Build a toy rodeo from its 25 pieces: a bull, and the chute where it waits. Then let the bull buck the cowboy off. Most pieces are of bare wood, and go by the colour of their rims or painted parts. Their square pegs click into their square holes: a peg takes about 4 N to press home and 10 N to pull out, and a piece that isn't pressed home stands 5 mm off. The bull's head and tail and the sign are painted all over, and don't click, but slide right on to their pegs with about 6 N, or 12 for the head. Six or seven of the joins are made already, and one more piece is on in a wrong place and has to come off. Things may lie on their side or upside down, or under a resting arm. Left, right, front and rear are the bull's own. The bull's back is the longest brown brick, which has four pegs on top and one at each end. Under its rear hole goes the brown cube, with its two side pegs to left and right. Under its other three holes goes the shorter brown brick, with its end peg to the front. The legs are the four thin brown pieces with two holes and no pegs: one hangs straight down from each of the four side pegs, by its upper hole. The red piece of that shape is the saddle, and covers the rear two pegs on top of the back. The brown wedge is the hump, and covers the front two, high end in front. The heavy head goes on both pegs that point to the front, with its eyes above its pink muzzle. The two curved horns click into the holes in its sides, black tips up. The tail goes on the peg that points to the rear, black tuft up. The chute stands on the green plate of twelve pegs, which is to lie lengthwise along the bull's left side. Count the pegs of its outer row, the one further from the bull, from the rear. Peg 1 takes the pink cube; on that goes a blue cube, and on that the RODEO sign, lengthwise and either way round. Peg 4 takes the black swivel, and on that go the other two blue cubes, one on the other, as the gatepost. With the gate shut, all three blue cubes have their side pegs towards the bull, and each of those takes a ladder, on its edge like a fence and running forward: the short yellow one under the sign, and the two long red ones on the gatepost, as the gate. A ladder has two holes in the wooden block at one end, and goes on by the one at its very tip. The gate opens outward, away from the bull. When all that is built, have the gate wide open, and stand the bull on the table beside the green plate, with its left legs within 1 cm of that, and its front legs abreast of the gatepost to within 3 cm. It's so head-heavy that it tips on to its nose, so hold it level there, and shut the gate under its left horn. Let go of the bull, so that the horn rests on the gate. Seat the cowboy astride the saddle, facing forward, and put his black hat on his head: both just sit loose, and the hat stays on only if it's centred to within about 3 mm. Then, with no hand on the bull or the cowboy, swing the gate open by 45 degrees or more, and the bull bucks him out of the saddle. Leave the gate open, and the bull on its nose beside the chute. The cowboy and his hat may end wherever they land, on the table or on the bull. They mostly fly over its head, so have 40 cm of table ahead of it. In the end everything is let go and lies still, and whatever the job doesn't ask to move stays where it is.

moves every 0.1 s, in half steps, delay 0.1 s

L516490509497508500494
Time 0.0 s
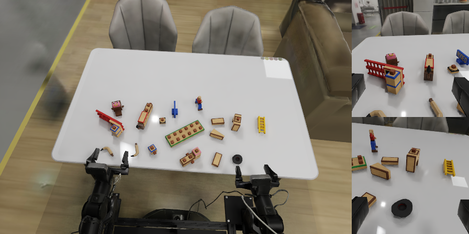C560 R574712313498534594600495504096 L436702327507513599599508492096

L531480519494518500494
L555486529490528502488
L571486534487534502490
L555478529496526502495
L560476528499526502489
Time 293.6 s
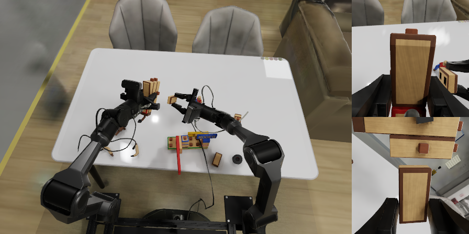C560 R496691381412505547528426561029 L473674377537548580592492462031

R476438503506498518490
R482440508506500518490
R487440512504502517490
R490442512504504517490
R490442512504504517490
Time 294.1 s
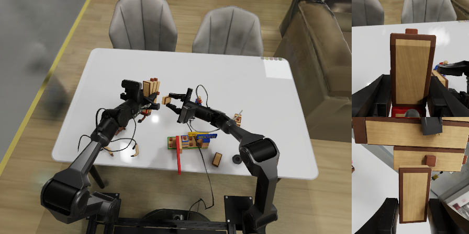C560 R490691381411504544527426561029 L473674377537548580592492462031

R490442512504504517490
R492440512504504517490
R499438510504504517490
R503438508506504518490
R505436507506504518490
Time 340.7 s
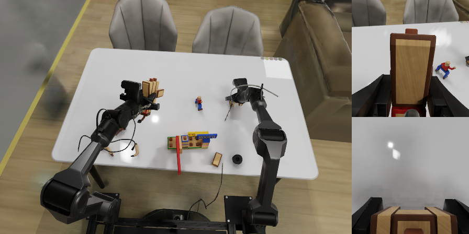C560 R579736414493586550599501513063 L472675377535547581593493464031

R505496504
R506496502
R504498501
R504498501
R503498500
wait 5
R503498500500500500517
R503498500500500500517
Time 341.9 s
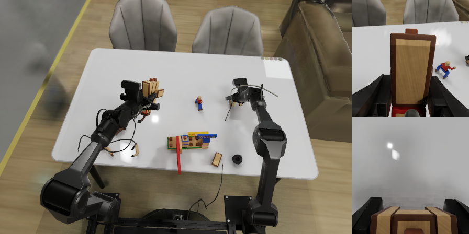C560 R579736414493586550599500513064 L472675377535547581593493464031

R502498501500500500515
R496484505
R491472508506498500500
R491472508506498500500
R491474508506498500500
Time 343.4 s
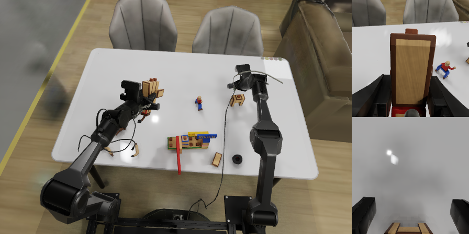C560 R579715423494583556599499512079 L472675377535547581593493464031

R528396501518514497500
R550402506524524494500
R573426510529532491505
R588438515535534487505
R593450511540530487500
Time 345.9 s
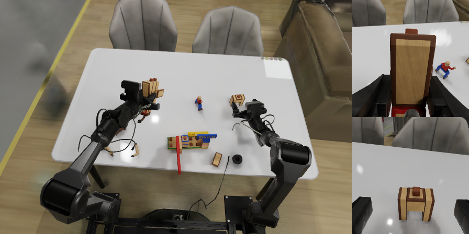C560 R581718395484528595599500517087 L472675377535547581593493464031

R510556501505504504500
R510550501505506504500
R510544501503506503500
R507540501503506503500
R504530501
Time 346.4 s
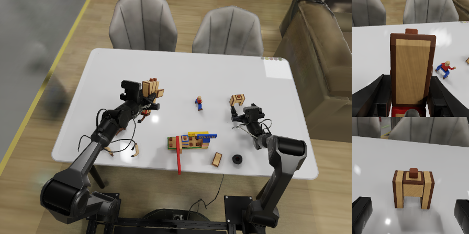C560 R582727395486528595599499515087 L472675377535547581593493464031

R500524506
R499520510
R498518514
R497516519505500504500
R498514517505500504500
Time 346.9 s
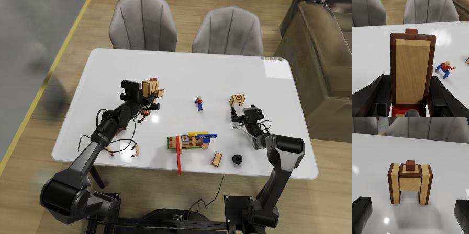C560 R583730397487528595599499514087 L472675377535547581593493464031

R500514513
R499512507
R497512503
R499510502
R499510502
R500512503
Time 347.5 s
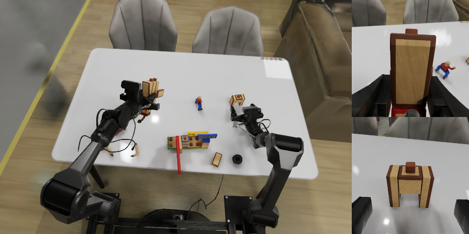C560 R583730398487528595599499514087 L472675377535547581593493464031

R500508503
hold
R499496502
R499496502
hold
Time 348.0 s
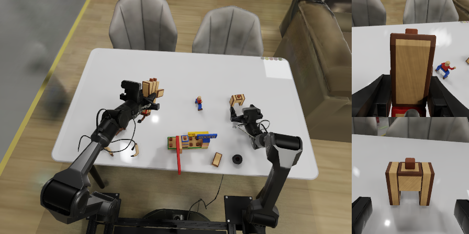C560 R583732398487526596599500513087 L472675377535547581593493464031

hold
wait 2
R494502516
R488504532501498498500
R488506532
R492512528
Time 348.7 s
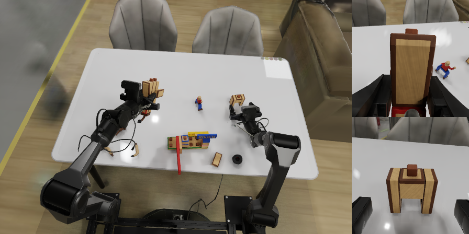C560 R581731401486524596599500514087 L472675377535547581593493464031

R496514523
R499512523
R501510514
R500508513
R500506513
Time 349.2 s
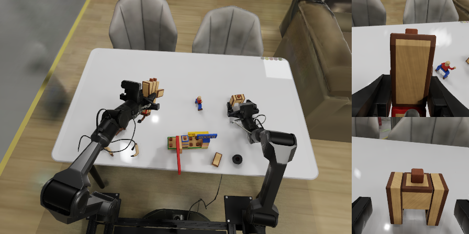C560 R580733406486524596599499515087 L472675377535547581593493464031

R500506516
R500506516
R501506514
R501504508
R502502504
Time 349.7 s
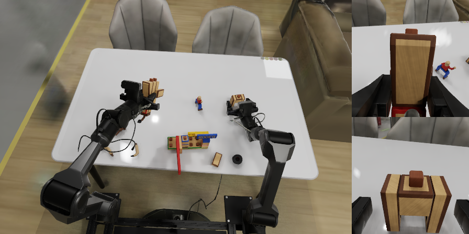C560 R580734409486524596599498515087 L472675377535547581593493464031

R502502501499502502460
R503500500499502502460
R503500500499500502460
R500498500499500502460
R500498500499500502460
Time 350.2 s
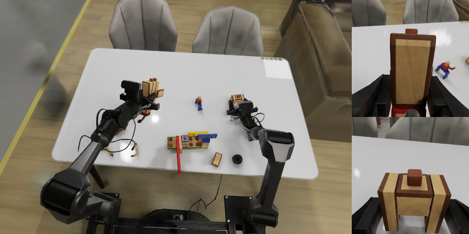C560 R580734409486525596599499515063 L472675377535547581593493464031

R498500499498500499460
hold
hold
hold
hold
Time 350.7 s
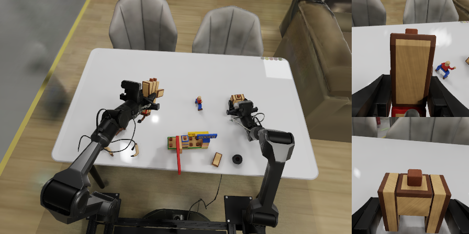C560 R580734409486525596599500514063 L472675377535547581593493464031

hold
hold
R500482500 L506498505491496489490
R500466500 L513496509481490476490
R490448497501498498490 L520496514475484468490
R477434493504496495490 L521498518472482465490
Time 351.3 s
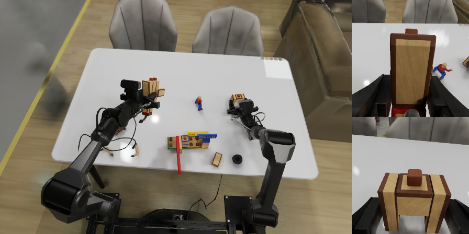C560 R580732409487527595599499514063 L473674378536549580593484468031

R458432485506492490490 L521502518472482465490
R442436479507488482490 L518504518472484468490
R450454481506490484490 L514502512478488476490
R450458478507490482490 L512502510480488480490
R447458473507490482490 L512502510481488479490
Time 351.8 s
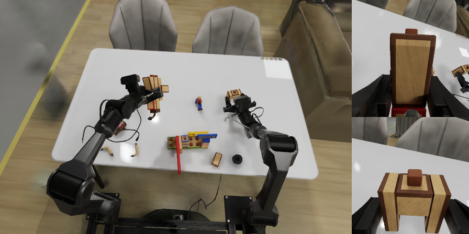C560 R571720406483525595597490520063 L476673381537554576591461484031

R442454469508490481490 L512502510480486477490
R438454465510490479490 L512502510480486477490
R433456461511488478490 L513502509479486479490
R435460460510488477490 L513500509480486480490
R433462461511488475490 L512500508480486480490
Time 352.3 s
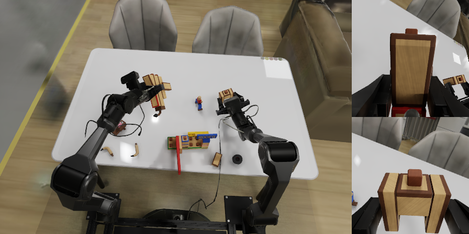C560 R559711399478523595593475528063 L478673383537558573585447499031

R433462464511486475490 L511502509480484480490
R432466465511486475490 L509502508480484480490
R430468468510486477490 L509502508479484479490
R427470471509486474490 L510502506479484479490
R426472476508486475490 L510500506480484480490
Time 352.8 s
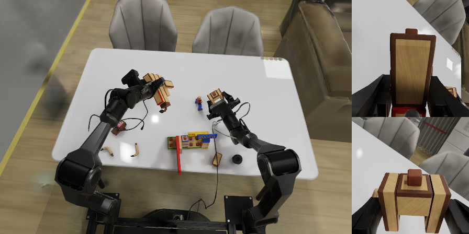C560 R544703392471521593583456536063 L480673385537561570575436516031

R425474480510484477490 L509500505480482480490
R422472486511484478490 L509500505479482482490
R420468489513484479490 L507500504479482482490
R417464489513484479490 L507502504479480482490
R418464488511484481490 L507502504477480480490
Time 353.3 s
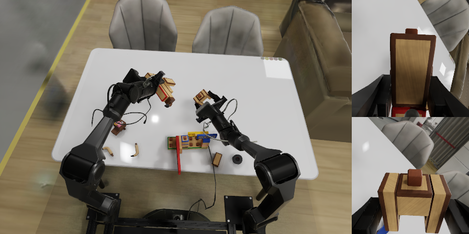C560 R528697387463522590569441542063 L482674387536565567563430534031

R430470490512486484490 L506502502480482483490
R435470489510486485490 L503500500486488488490
R439472488508488488490 L503500497494494495490
R450476491508490491490 L501498496
R458478493508492494490 L501498496
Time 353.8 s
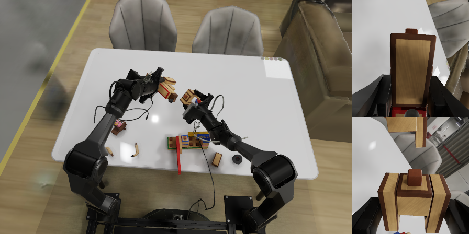C560 R514692383456522587557432546063 L483674388536568564552428546031

R466480494507494495490 L500498494
R470480495505496497490 L498498496
R474482496504496498490 L500498497
R480482496 L500498497
R484482497
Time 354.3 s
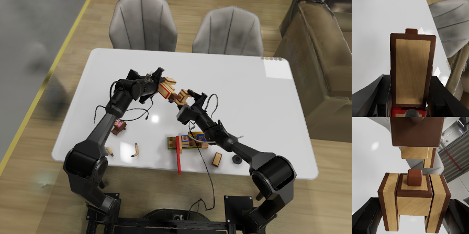C560 R508689381453522585552429547063 L483674388536568564553429546031

R486482498
R486480498
R486480498
R489486501
R492490503
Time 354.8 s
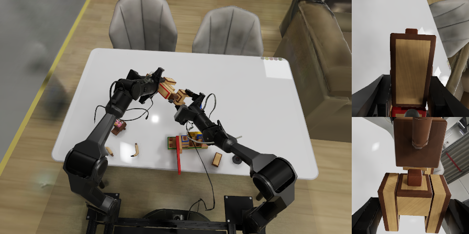C560 R505687379452522585552429547063 L483674388536568564553429546031

R495494506
R495494506
R495494506
R495494506
R496496505
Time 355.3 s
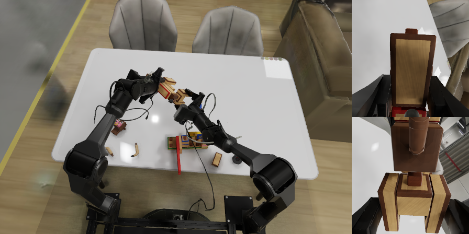C560 R505686379452521585552429547063 L483674388536568564553429546031

R497500503
R497504503
R499504502
hold
hold
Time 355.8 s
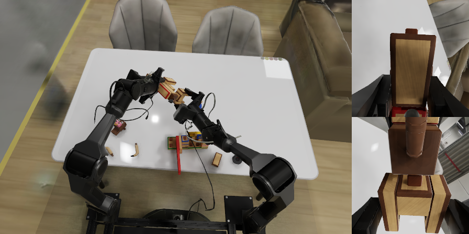C560 R505686380452521585552429547063 L483674388536568564553429546031

hold
hold
R497500503
R496502505
R493502508
R493500508500498503490
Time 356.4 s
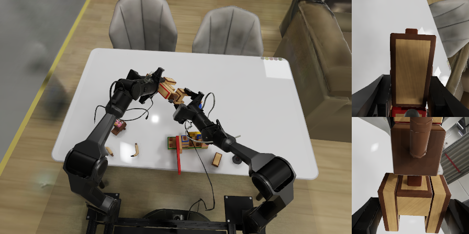C560 R504686380452521585552428547063 L483674388536568564553429546031

R493498508
R493496508
R492496509503500503490
R494496510
R493494505
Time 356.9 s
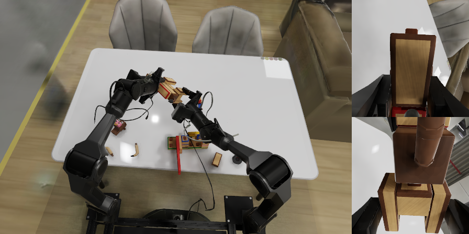C560 R502687382451520585552428547063 L483674388536568564553429546031

R494490498500498503490
R495488496
R498488496
R497488495
R495488493
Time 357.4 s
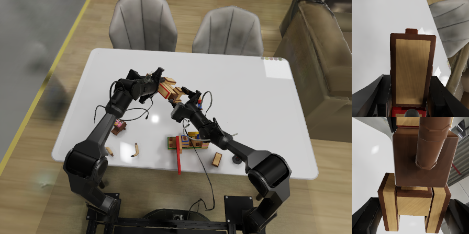C560 R502687382451519585552429547063 L483674388535568564553429546031

R495488493
R495488493
R497488497
R496488499
R497486500
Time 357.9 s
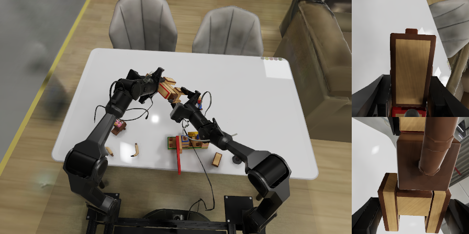C560 R501686382450519585552429547063 L483674388535568564553429546031

R500484500
R501484498
R505486497
R505488494
R503490490
R501492490
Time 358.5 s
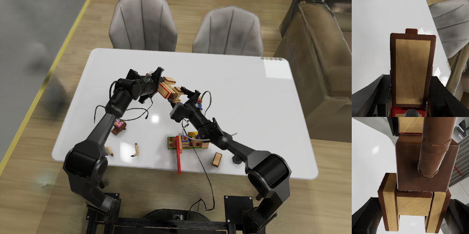C560 R501686382450519584552429547063 L483674388535568564553429546031

R498494493
R497494497
R496494499
R497490500
R499488502
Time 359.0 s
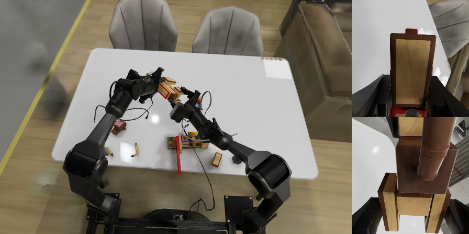C560 R501686382450519585552429547063 L483674388535568564553429546031

R500488500
R504488498
R503490497
R502490494
R501490496
R498490496
R500490494
R500490494
R498490496
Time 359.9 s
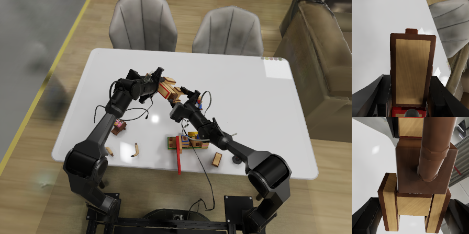C560 R501686382450520585552429547063 L483674388535568564553429546031

R500490497
R501490496
R500490497
R500490497
R500494497
R500494497
R498496499
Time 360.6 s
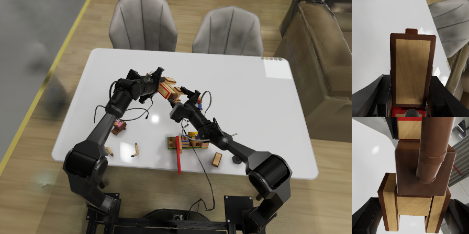C560 R501685381450520585552429547063 L483674388536568564553429546031

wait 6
R505502504
R510506506
R510506506
R509506505
R509506505
R509506505
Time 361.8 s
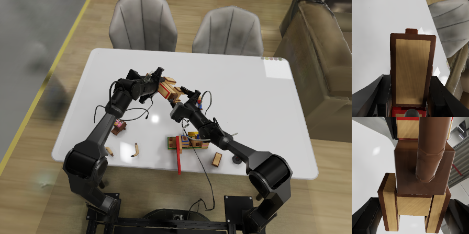C560 R501685381449519584552429548063 L483673388536568564552429546031

R509504505
R507502504
R504502501
R503500497
R501502498
R500502500
R500500503
R499500504
R500498506
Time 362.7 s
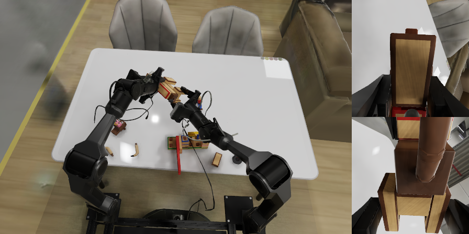C560 R501685381450519584552429547063 L483674387536568564552429546031

R500496506
R505496504
R507494501
R504498498
R502498494
R501500496
R498502499
R496502502
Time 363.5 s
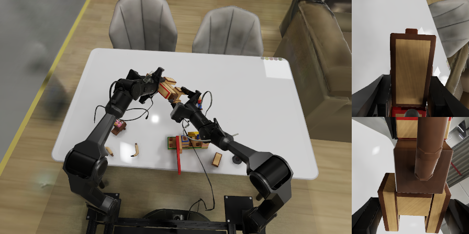C560 R501685381450519584552429547063 L483674387536568564552429546031

R495500503
R496498505
R498496506
R499496504
R500496503
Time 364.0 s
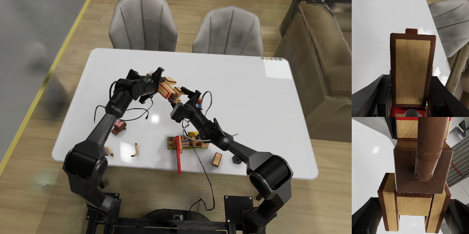C560 R501685381450519584552429547063 L483674387536568564552429546031

R502496501
R500498500
R499498502
R497498500
R497496500
R497496500
R497496500
R497496500
R497496500
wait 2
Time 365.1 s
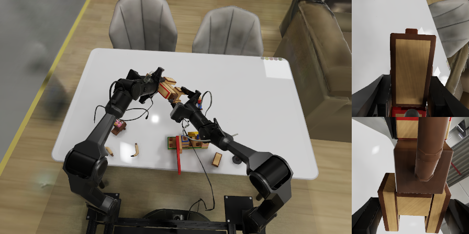C560 R501685381450520585552429547063 L483674387536568564552429546031

hold
hold
R505504504
R508510507
R512514508
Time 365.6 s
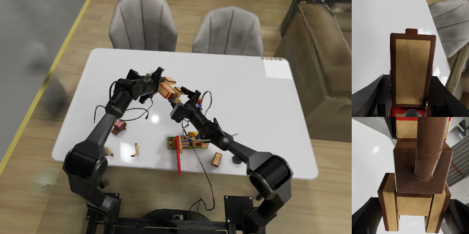C560 R501685381450520584552429547063 L483674387536568564552429546031

R513514509
R517516504500504497490
R520516499498504496490
R524518497497506495490
R524518497495506496490
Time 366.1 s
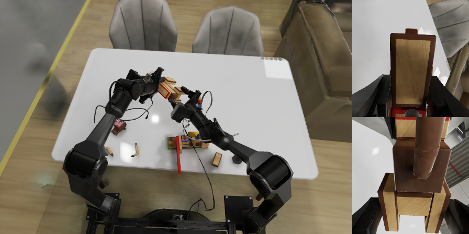C560 R502684381450519584552428547063 L483674388536568564552429547031

R520520499495504496490
R516522500495504496490
R513524500495502496490
R513524500495502496490
R513524500495502496490
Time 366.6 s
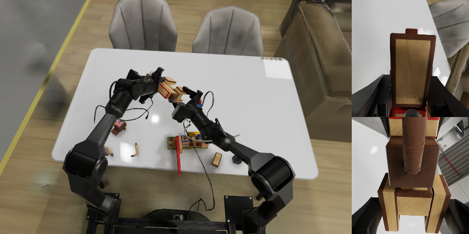C560 R503684381451519585552428546063 L483674388536568564552429547031

R510520501
R509514502
R506508502
R503504503
hold
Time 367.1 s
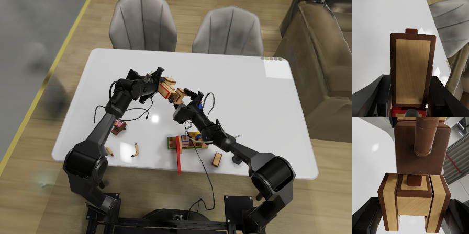C560 R504687380452521585552428547063 L483674388535568564552429547031

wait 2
R497500503
R493498505500498500490
R492496506
R489496509500496500490
R489498509497494500490
R489500509497494500490
R490502505
